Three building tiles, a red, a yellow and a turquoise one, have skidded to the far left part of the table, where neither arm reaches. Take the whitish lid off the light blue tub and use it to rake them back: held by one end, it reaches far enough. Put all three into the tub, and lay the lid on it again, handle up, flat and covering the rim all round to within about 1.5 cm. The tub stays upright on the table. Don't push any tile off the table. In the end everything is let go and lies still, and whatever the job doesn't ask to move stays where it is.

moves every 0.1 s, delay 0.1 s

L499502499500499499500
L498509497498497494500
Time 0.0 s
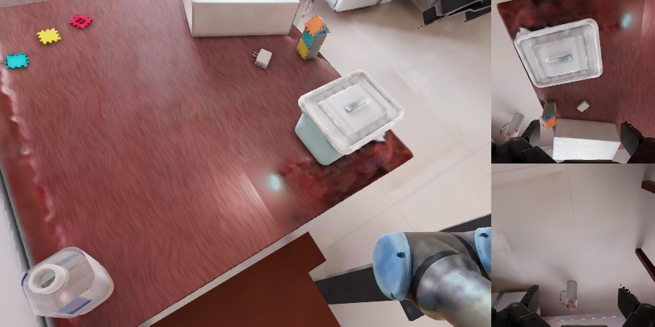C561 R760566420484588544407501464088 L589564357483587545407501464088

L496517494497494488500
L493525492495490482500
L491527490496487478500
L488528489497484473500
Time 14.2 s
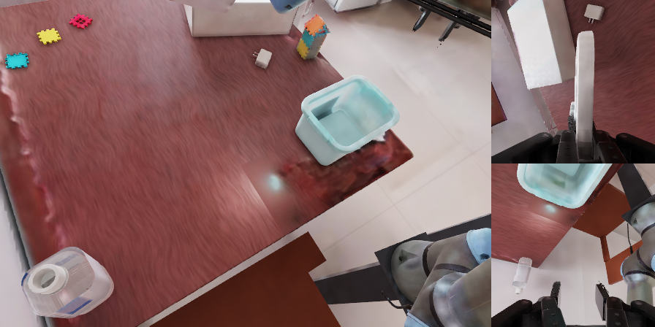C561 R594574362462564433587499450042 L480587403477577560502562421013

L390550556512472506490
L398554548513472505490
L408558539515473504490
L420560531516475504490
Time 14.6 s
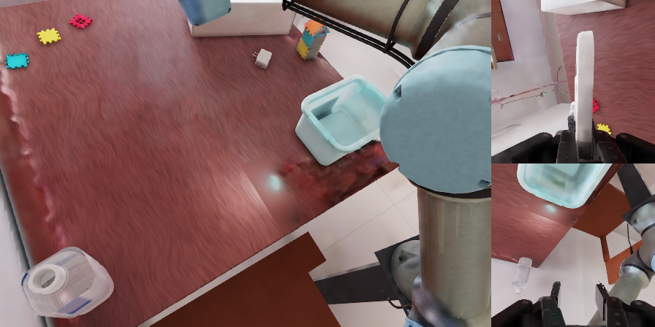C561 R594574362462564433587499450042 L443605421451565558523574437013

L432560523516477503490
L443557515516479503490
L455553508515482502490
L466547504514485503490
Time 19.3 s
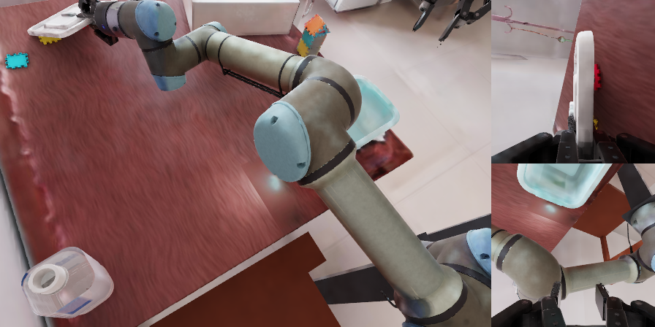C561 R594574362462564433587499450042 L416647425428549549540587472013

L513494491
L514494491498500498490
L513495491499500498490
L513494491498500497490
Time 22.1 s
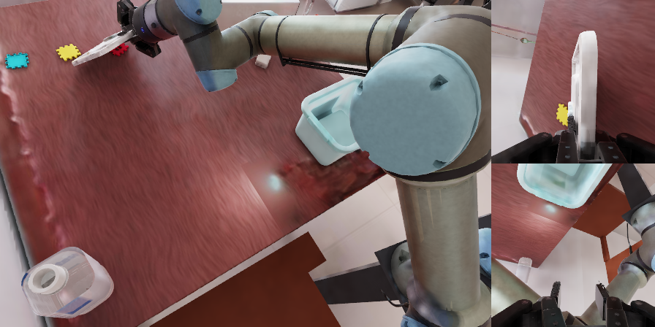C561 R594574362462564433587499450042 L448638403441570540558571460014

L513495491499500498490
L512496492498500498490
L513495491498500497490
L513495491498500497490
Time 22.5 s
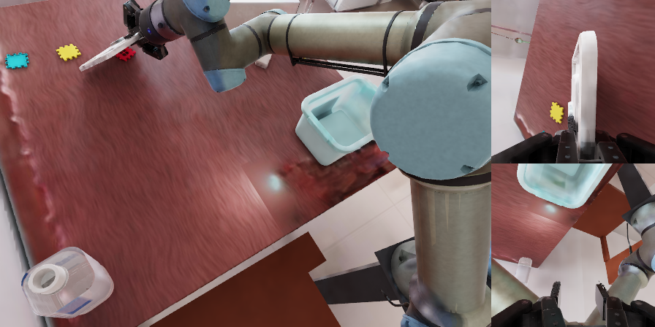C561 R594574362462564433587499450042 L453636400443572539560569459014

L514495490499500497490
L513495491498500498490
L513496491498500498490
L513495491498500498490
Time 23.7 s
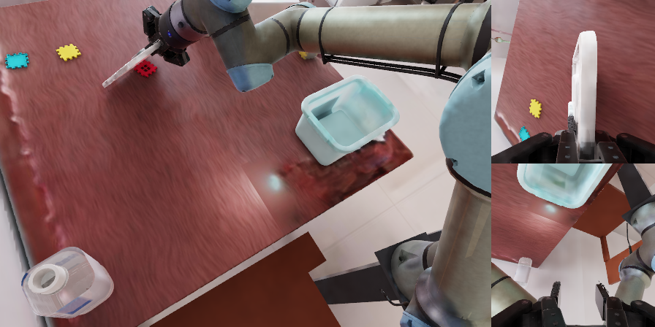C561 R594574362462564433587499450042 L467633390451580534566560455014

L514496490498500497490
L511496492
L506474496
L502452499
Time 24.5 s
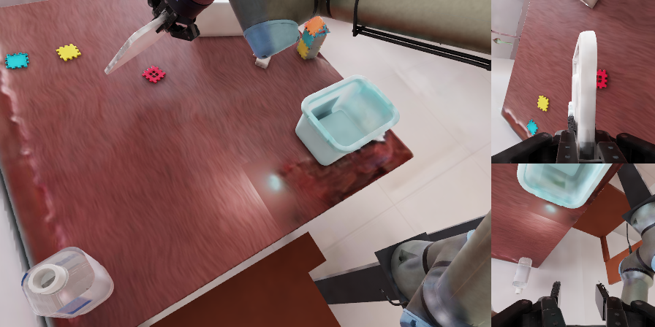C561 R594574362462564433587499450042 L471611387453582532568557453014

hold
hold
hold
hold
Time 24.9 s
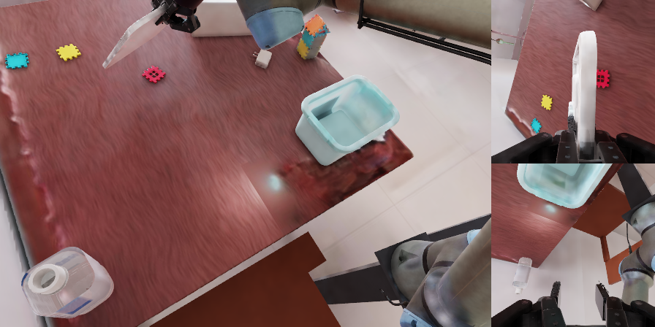C561 R594574362462564433587499450042 L471608387453582532568557453014

L494499504
L477501514503500503490
L454505527506500506490
L431512537508500509490
L416518542510500511490
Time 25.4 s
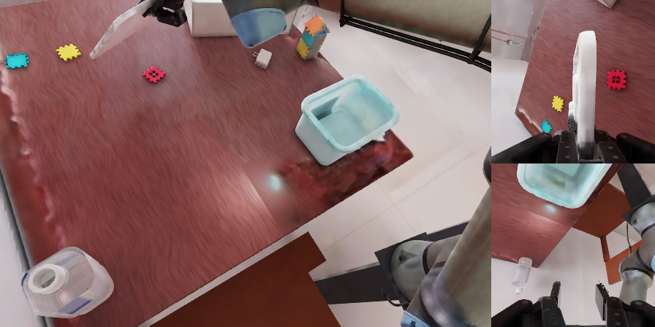C561 R594574362462564433587499450042 L458609395448577537564564457013

L406527540511501513490
L405536533511501515490
L409542523510501516490
L419547513510500516490
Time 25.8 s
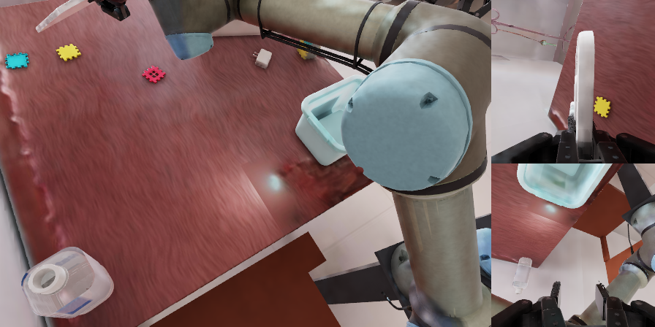C561 R594574362462564433587499450042 L425619408435560547550580467013

L431548503509500515490
L447545496507500513490
L462537493505500510490
L478526494503500506490
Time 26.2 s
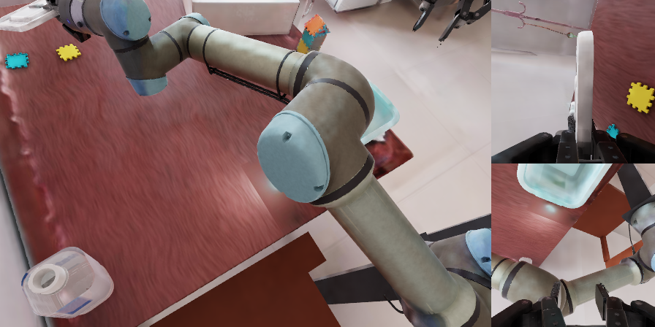C561 R594574362462564433587499450042 L404633408426543552535590475013

L490514496
L497506498
L499503499
L500503499
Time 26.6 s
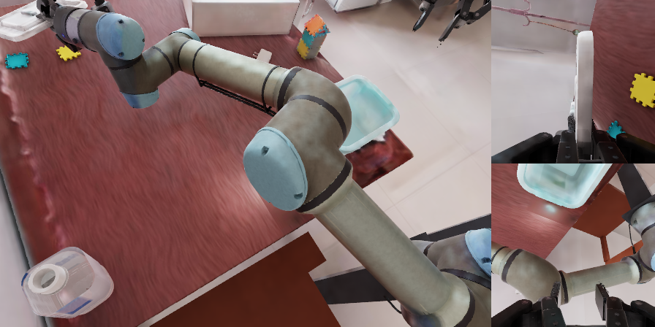C561 R594574362462564433587499450042 L401636407425541553533591476013

L500504499
L500503499
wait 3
L502501502499500498490
L509499506496499493490
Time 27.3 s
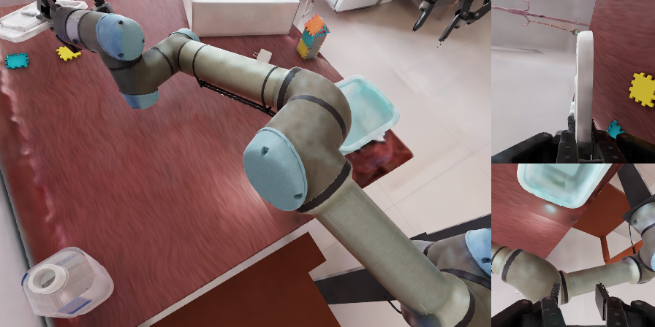C561 R594574362462564433587499450042 L401637407426541553533591476013

L519496511492497486490
L531488513489496482490
L537487509487496481490
L537488504488497484490
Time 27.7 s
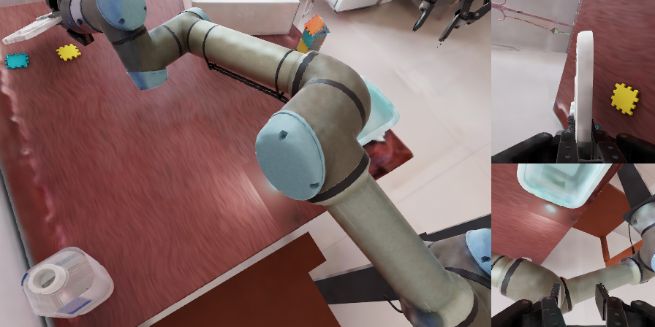C561 R594574362462564433587499450042 L410636410434562543552579467013

L527490501491498489490
L514493500496499495490
L504495500
L501496500
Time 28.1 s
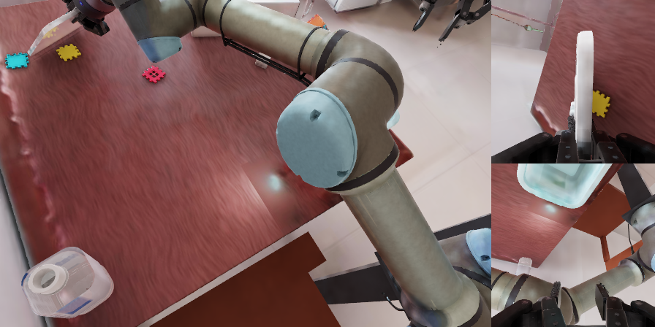C561 R594574362462564433587499450042 L417635410440571537560570462013

L501495501
L501495501
L500496501
hold
hold
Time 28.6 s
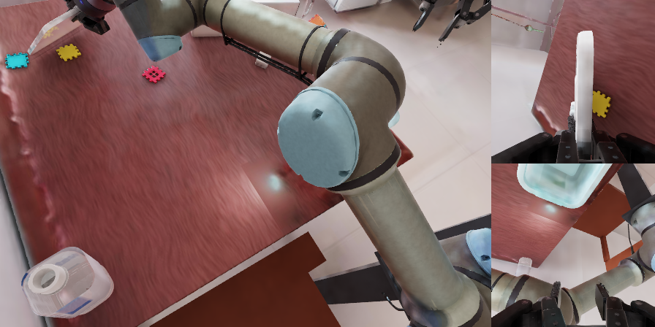C561 R594574362462564433587499450042 L417634411440571537560571462013

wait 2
L500501500
L500502500
L500503500
L500504500
L500505500
L500506500
L500507499
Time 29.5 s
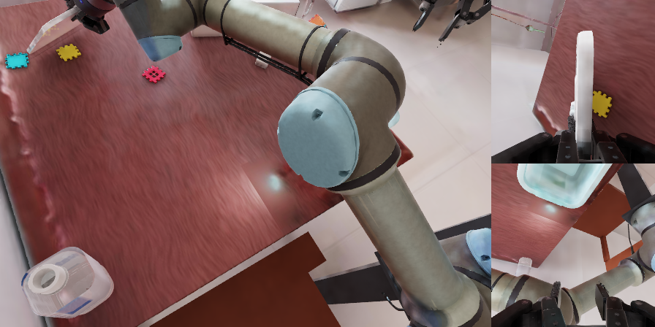C561 R594574362462564433587499450042 L417634411440571537560571462013

L501507499
L501507499
L500507500
L500506500
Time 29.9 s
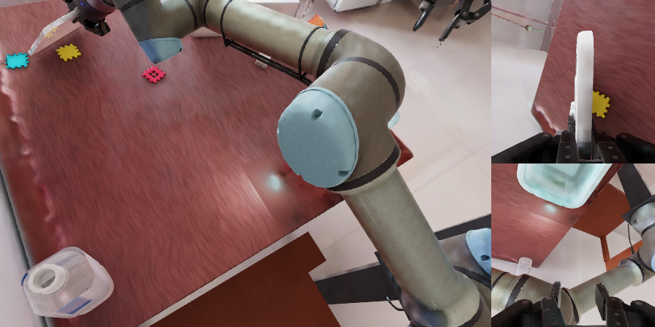C561 R594574362462564433587499450042 L417635410440571537560571462013

L500506500
L500506500
L500506500
L500507500
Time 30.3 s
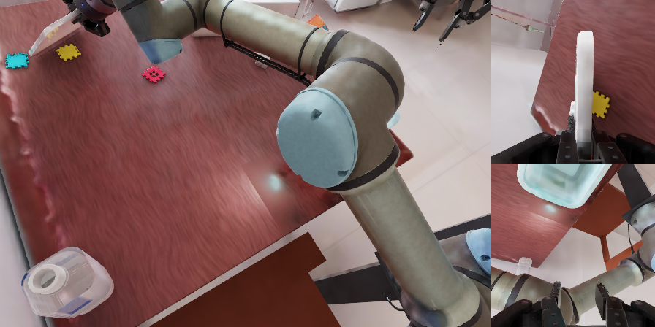C561 R594574362462564433587499450042 L417635410440571537560571462013

L500506500
L500508500
L500508500
L500508500
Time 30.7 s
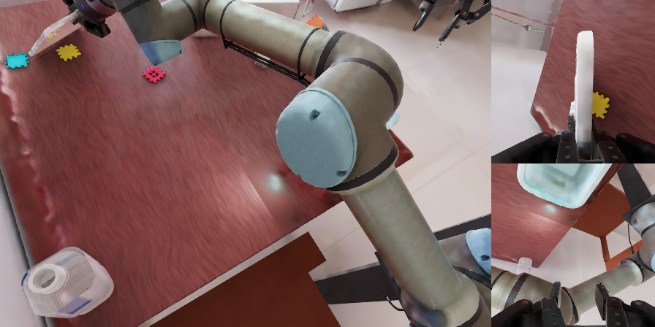C561 R594574362462564433587499450042 L417636411440570537560571463013

L500500500
hold
hold
hold
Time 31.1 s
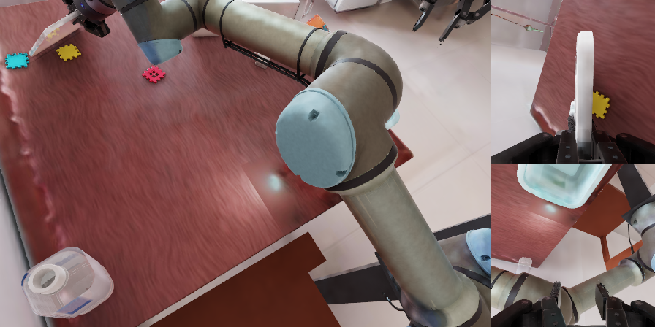C561 R594574362462564433587499450042 L417636411440571537560571462013

L505501497
L510501493
L515500491
L515499491499500499490
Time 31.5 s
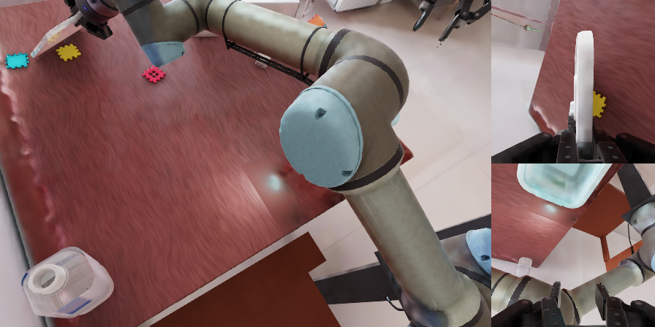C561 R594574362462564433587499450042 L420636409440571537560570462013

L514498492
L514498491499500498490
L514499491
L512499493
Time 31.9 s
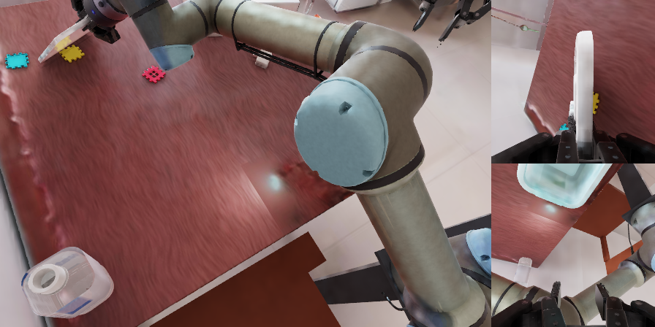C561 R594574362462564433587499450042 L424636406441572536561569461013

L511499494
L512498493499500499490
L514498491
L515497491499500498490
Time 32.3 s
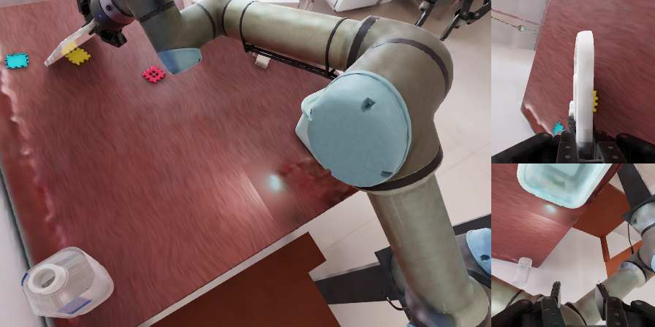C561 R594574362462564433587499450042 L428636403442573536562568461013

L515498491
L515498492
L514498491499500499490
L511498494
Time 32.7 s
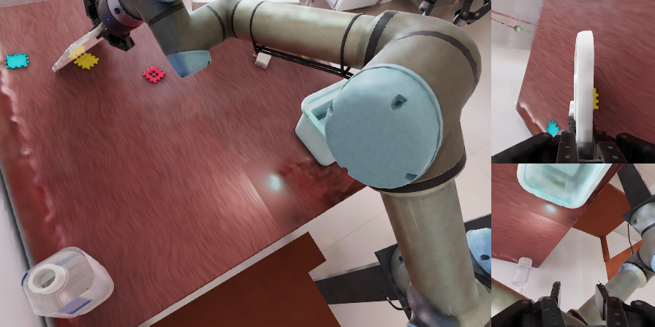C561 R594574362462564433587499450042 L434635400443574535563567460013

L511498493
L513499493499500499490
L515498491
L514498491499500498490
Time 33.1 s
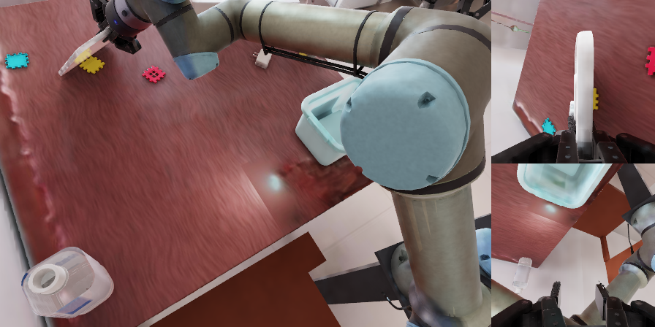C561 R594574362462564433587499450042 L438634397444576534564565460013

L514499491
L514498491
L515498491499500499490
L511498493
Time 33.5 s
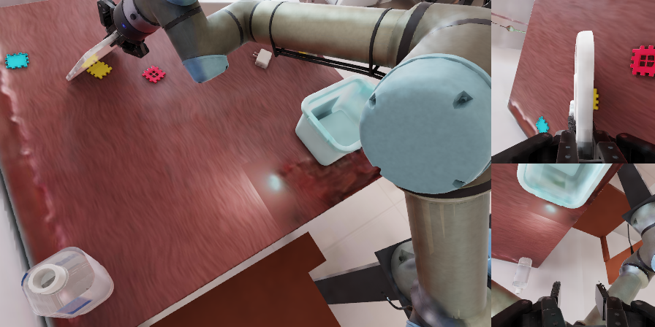C561 R594574362462564433587499450042 L443634394445577534565564459013

L511499493
L512500492500500499490
L515499491499500498490
L515498491
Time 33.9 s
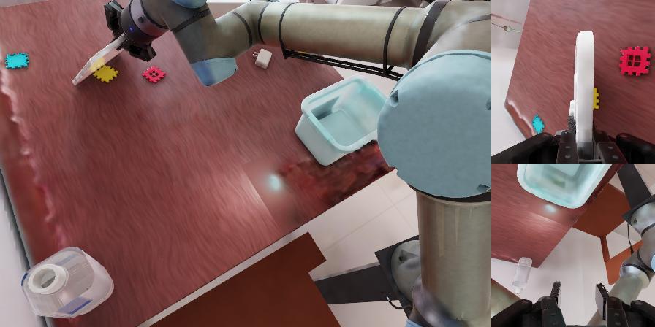C561 R594574362462564433587499450042 L448633391446578533566563459013

L515498491
L515499491499500499490
L514498492
L511499494
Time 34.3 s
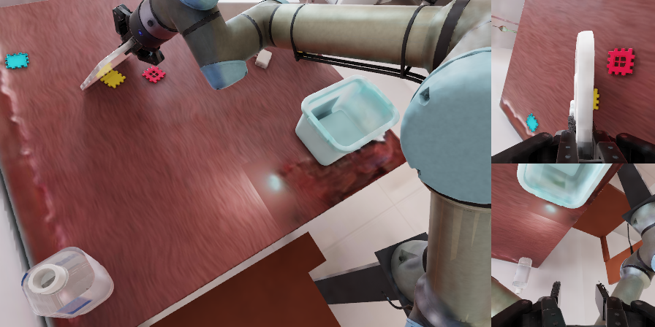C561 R594574362462564433587499450042 L452633388448579532567562458013

L511499493500500499490
L512499493499500498490
L515498491
L515499491
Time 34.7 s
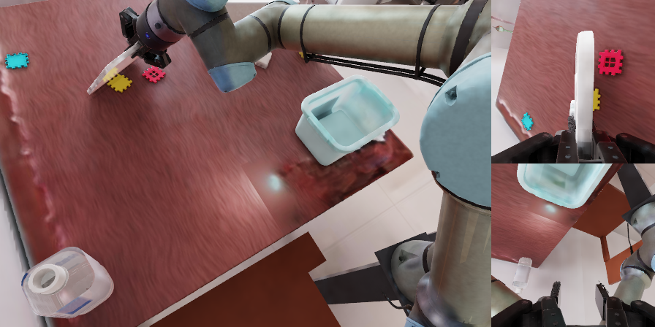C561 R594574362462564433587499450042 L457632385449580531568560457013

L515499490499500499490
L514499491
L514498491499500498490
L511499493
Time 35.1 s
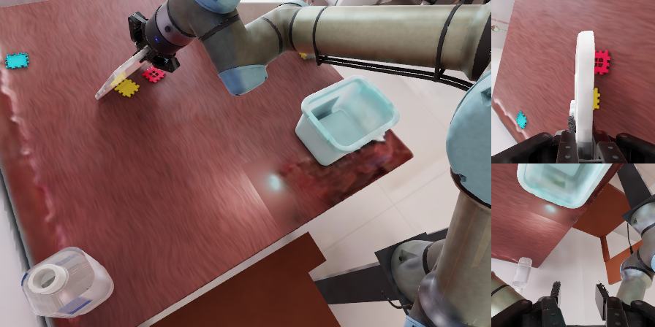C561 R594574362462564433587499450042 L462632382450581530569558457013

L506476496
L502454499
L500434501
L500433501
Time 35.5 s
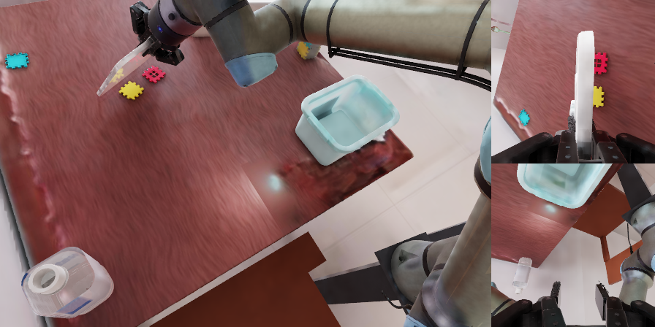C561 R594574362462564433587499450042 L464619381451582530569558457013

L500457500
L500481500
hold
hold
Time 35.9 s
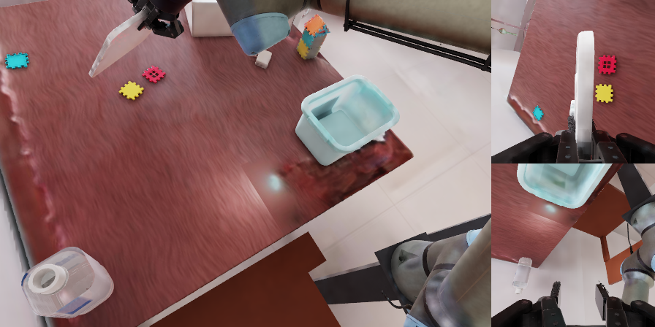C561 R594574362462564433587499450042 L463608381451582530569558457013

hold
L495501503
L479502510502500502490
L457504520504500505490
L435508527506500507490
L420513531506499509490
L410520529507499510490
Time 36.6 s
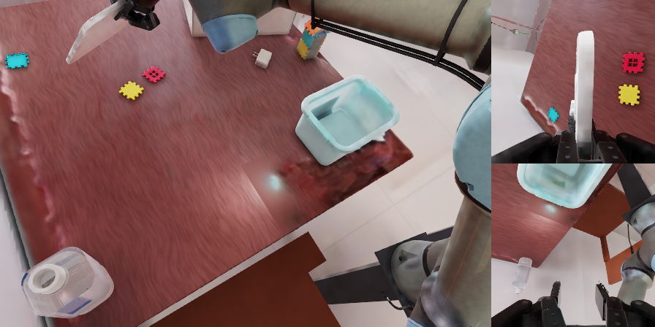C561 R594574362462564433587499450042 L444610390445576535565565461013

L408527524507499512490
L410533515508499512490
L418537507507499512490
L430539500506499511490
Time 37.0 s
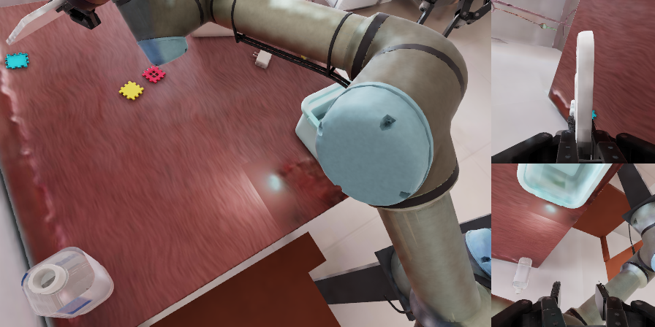C561 R594574362462564433587499450042 L411620396434563541554578469013

L444536495504499509490
L460530493503499507490
L475520494502499505490
L490511497
